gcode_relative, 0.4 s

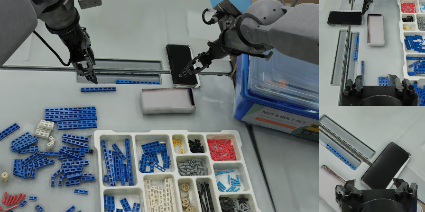R 701 -182 67, 31 25 -92, 64 -76 1, 87. L 617 97 138, 3 -42 -91, -100 -4 -2, 56. Camera 9 196 864, 55 -27 -79, -15 -96 22

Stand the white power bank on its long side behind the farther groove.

T1 G91 G1 X-25.2 Y0.8 Z2.5 A-0.8 B1.0 C15.7 S87.8
T2 G91 G1 X-16.3 Y1.6 Z36.9 A0.1 B0.1 C-0.8 S57.9
